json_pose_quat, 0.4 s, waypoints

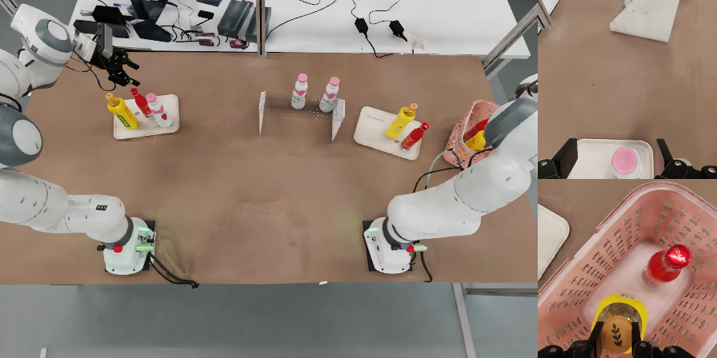R 374 -940 216, 24 5 -97, 19 -98 0, 29. L 542 460 320, 12 -59 -80, -98 -19 0, 75. Camera -201 -21 1158, 36 -2 -93, 0 -100 2
{"right": {"position": [0.374, -0.940, 0.216], "rotation": [0.012, -0.988, -0.093, -0.121], "gripper": 0.029}, "left": {"position": [0.542, 0.460, 0.320], "rotation": [0.199, 0.734, -0.602, 0.243], "gripper": 0.075}}

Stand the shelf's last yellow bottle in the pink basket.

{"right": {"rotation": [0.012, -0.988, -0.092, -0.120], "gripper": 0.069}, "left": {"rotation": [0.202, 0.734, -0.602, 0.242]}}
